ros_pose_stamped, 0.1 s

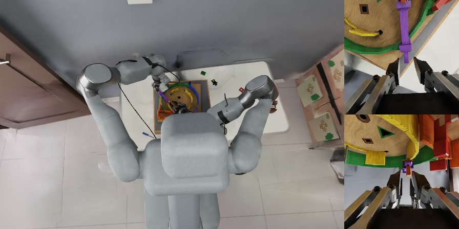R 404 35 174, 69 50 -52, -59 81 -1, 23. L 501 111 181, 4 3 -100, -59 81 0, 26. Camera -43 50 1316, 31 -1 -95, -5 -100 0
right_pose: {position: {x: 0.4040, y: 0.0353, z: 0.1739}, orientation: {x: -0.271, y: 0.829, z: 0.148, w: 0.466}}
right_gripper: {position: 0.0234}
left_pose: {position: {x: 0.5007, y: 0.1111, z: 0.1809}, orientation: {x: -0.311, y: 0.950, z: 0.010, w: 0.025}}
left_gripper: {position: 0.0255}

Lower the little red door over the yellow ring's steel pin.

right_pose: {position: {x: 0.3899, y: 0.0180, z: 0.1841}, orientation: {x: -0.266, y: 0.835, z: 0.149, w: 0.459}}
right_gripper: {position: 0.0242}
left_pose: {position: {x: 0.5006, y: 0.1110, z: 0.1809}, orientation: {x: -0.311, y: 0.950, z: 0.010, w: 0.025}}
left_gripper: {position: 0.0265}
